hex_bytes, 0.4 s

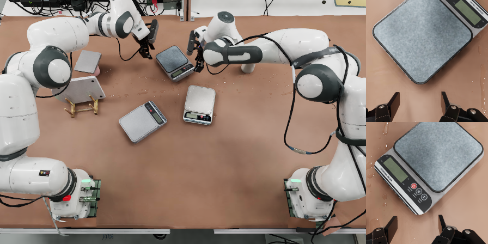R 72 980 702, -29 96 5, 15 -1 99, 65. L -172 983 782, 27 96 -6, -16 -1 -99, 65. Camera 1036, 0 93 36, 100 0 0

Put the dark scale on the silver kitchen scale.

7FE8058008008008003CB8037FD80280280580A3BC
